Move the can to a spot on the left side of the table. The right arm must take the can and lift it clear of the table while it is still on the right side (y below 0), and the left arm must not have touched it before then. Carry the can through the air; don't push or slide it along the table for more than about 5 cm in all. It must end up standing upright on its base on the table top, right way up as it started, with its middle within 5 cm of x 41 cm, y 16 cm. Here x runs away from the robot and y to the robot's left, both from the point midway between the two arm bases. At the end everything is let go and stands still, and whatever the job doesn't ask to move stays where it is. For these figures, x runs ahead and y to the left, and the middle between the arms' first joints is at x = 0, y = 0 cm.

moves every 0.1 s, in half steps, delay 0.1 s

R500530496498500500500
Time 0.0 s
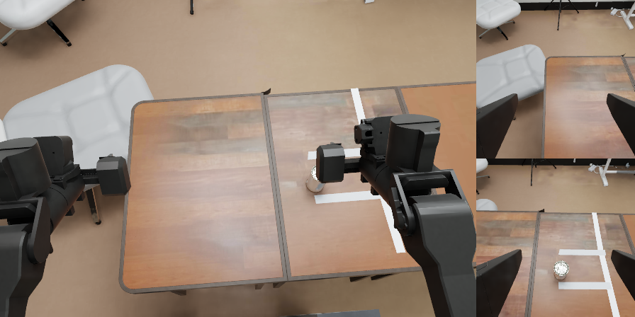C564 R556641325497566575600497507086 L430640317495562578600500506085

R503560492496500500500
R505598490492502499500
R505614488490502499500
R505632486490502501500
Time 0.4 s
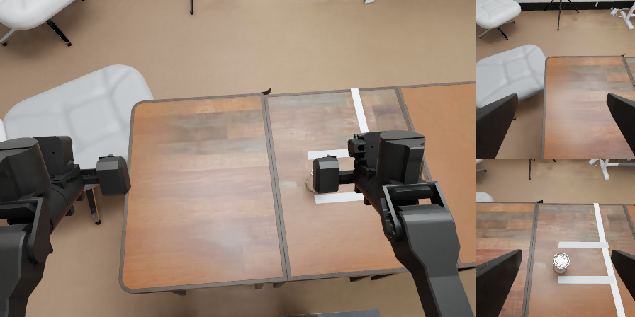C564 R556655323498569572600497506086 L430640317495562578600500507085

R505638486490500501500
R505640490490500499500
R504640496490502499500
R504632502490502499500
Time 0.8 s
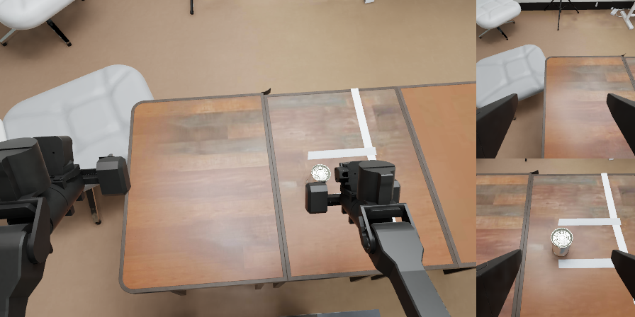C564 R558687321498575566600498505086 L430640317495562578600500507085

R502620506490502499500
R501592512492500499500
R501572514
R499534510
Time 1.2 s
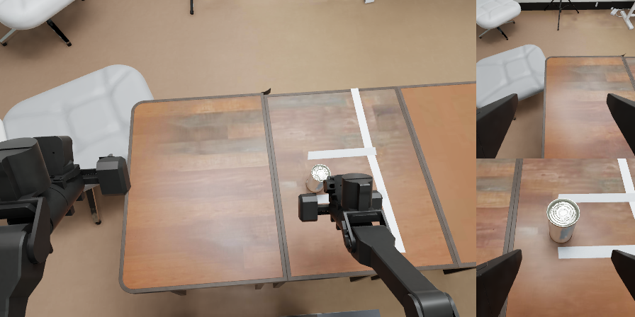C564 R558707323500579562600497504086 L430640317495562578600500507085

R500512502
hold
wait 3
R500516526
R496532550
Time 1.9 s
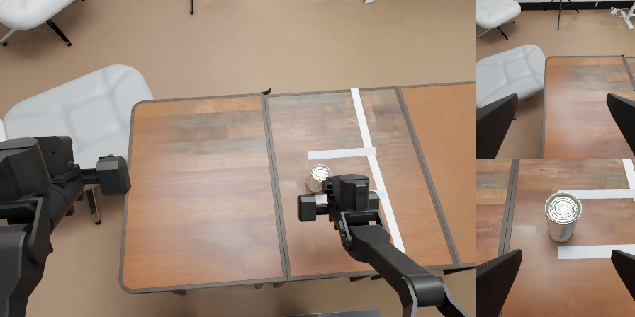C564 R558709324499579562600497504086 L430640317495562578600500507085

R495548568
R494558574
R497556564
R498548552
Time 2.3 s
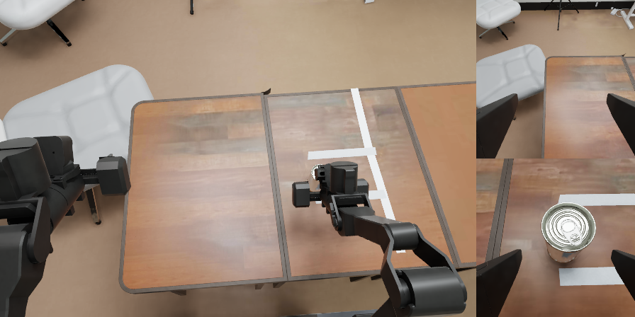C564 R557720338499579562600497505086 L430640317495562578600500507085

R497536536
R498524526
R499512512498500500460
R498504504500500500460
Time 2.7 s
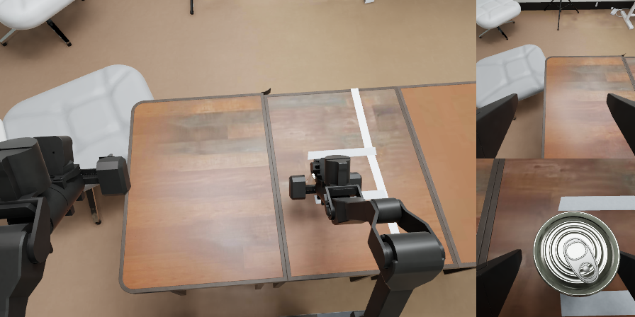C564 R557726343499579561600497505071 L430640317495562578600500507085

R498500502500500500460
R500500500500500500460
R500500500500500502460
R500500500500500500460
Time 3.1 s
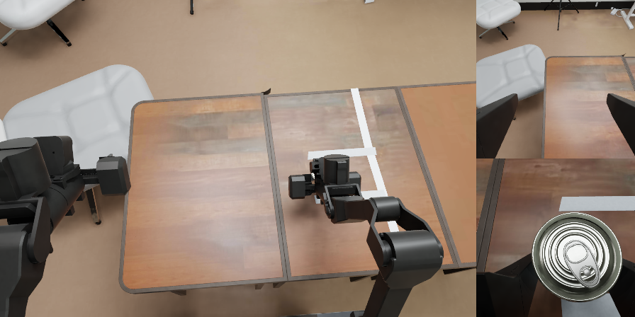C564 R556726343499579561600497505048 L430640317495562578600500507085

R502500500500500500460
R500482500
R498464500
R500444502
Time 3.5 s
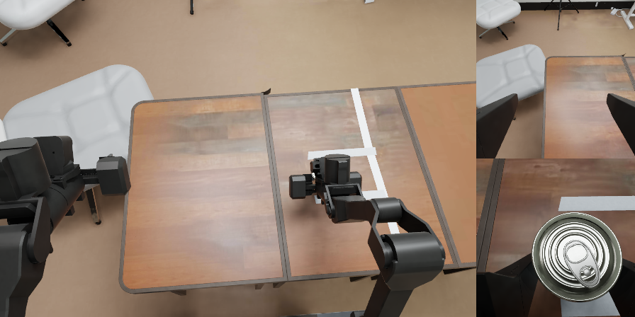C564 R557723342499579561600497505048 L430640317495562578600500507085

R500434504
R500458502
R500484500
R500496502
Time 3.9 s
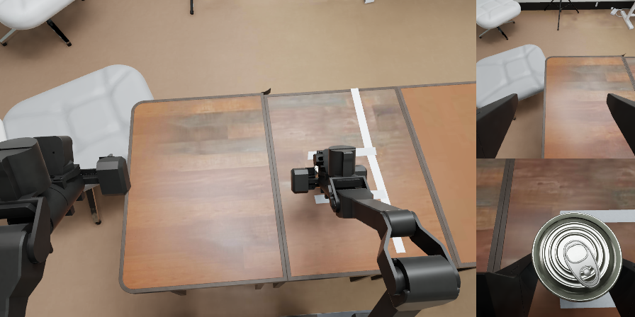C564 R557715343499579561600497505048 L430640317495562578600500507085

hold
R474494498500494500490
R448488496500488500490
R416486493500480500490
R404486492500476500490
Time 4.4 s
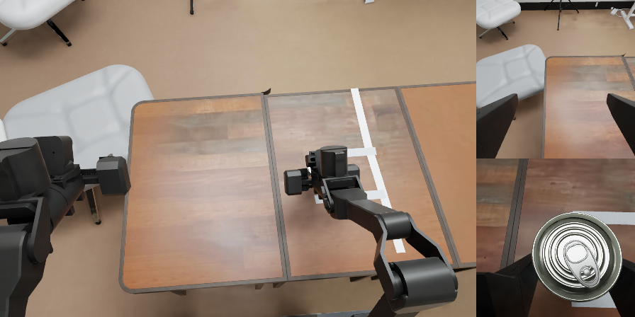C564 R549714342495580560599497511048 L430640317495562578600500507085

R384486491502472500490
R377484488502470500490
R371486488500470500490
R371490488500470500490
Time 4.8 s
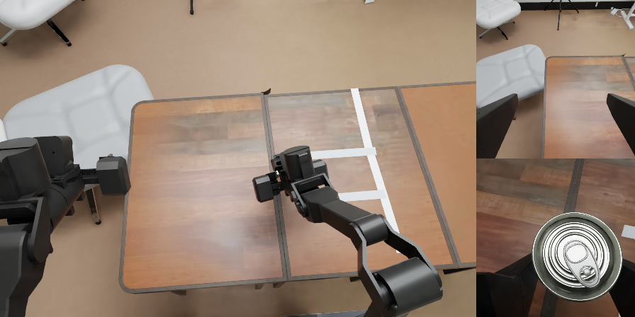C564 R523711339482579558594497533048 L430640317495562578600500507085

R371492488500470500490
R371494488500470500490
R371496488500470500490
R371498486500468500490
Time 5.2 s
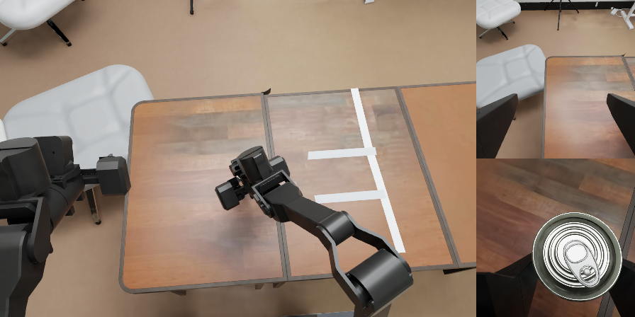C564 R500710337472579554587497549048 L430640317495562578600500507085

R371502486500468500490
R371504488500468502490
R371510488500470502490
R371516486500470500490
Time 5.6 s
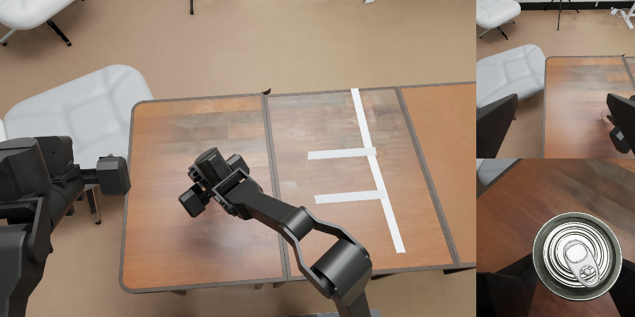C564 R474712334461580546574498567048 L430640317495562578600500507085

R391530489502482500490
R408538493502492500490
R444550496
R472550500
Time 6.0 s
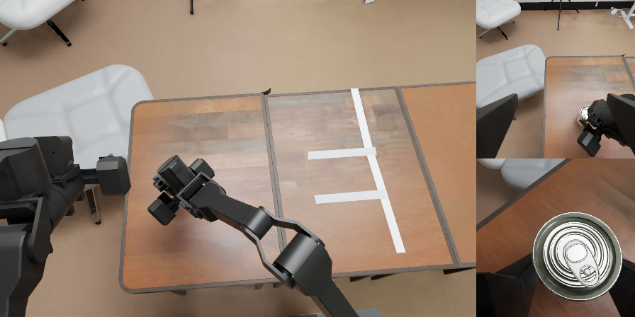C564 R452720331456580541565497576048 L430640317495562578600500507085

R490538501
R496524502
R498508502
hold
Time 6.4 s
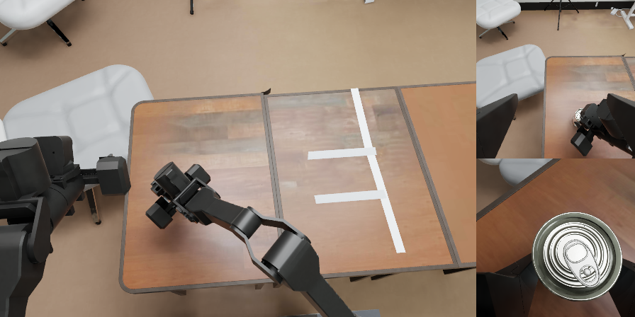C564 R451726332456579542566497575048 L430640317495562578600500507085

hold
hold
R500498500500500500539
R500500500500500500539
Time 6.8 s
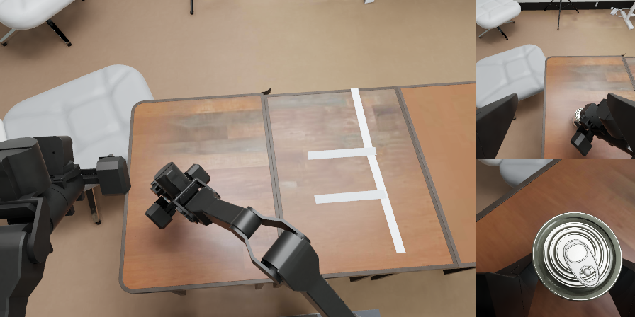C564 R451726332456579542566497575048 L430640317495562578600500507085

R500500500500500500536
R500500500500500500515
hold
hold
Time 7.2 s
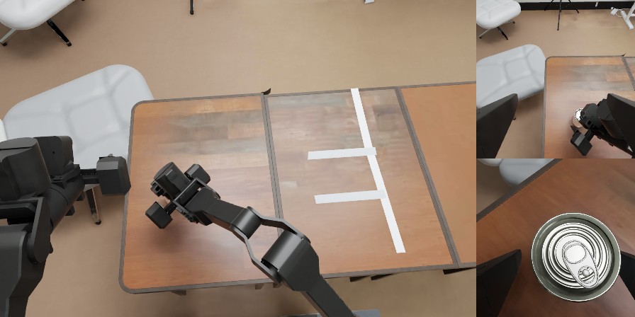C564 R451726332456579542566497575086 L430640317495562578600500507085

hold
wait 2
R513480489
R526462478
R541436465
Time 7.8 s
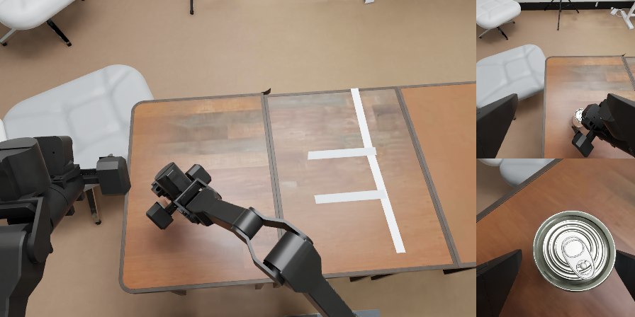C564 R453722330456579542566497575086 L430640317495562578600500507085

R549422458
R545428459
R539438465
R524468482
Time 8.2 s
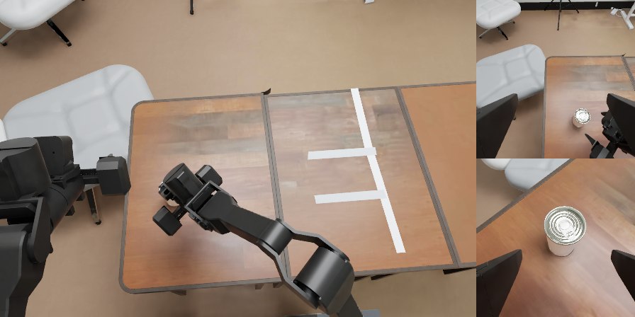C564 R462708322455579542566497575086 L430640317495562578600500507085

R509490493
hold
hold
hold
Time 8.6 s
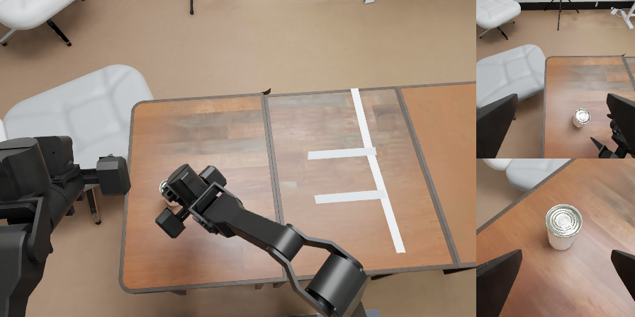C564 R463706322455579542566497575086 L430640317495562578600500507085

hold
hold
hold
hold
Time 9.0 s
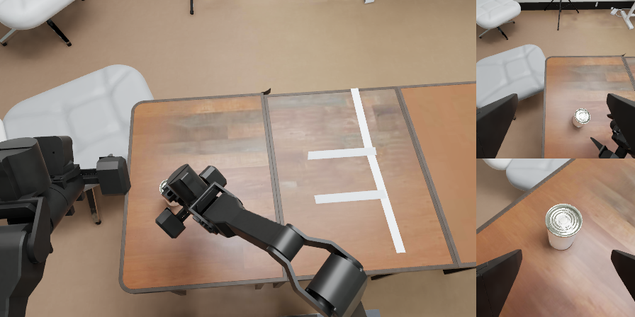C564 R463706322456579542566497575086 L430640317495562578600500507085

hold
hold
hold
hold
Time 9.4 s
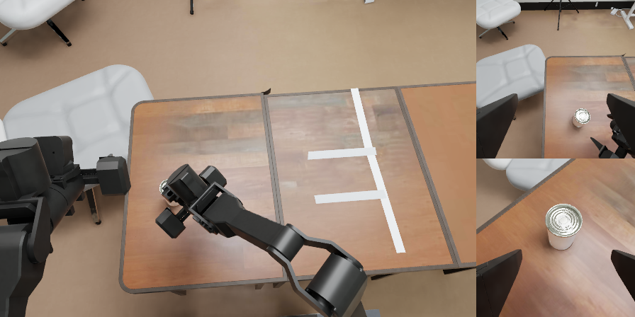C564 R463706322456579542566497575086 L430640317495562578600500507085

hold
hold
hold
hold
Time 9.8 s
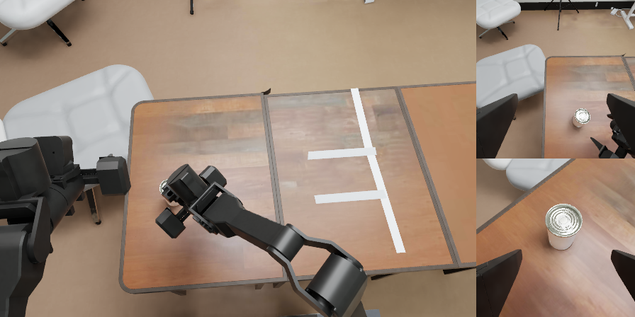C564 R463706322456579542566497575086 L430640317495562578600500507085

done
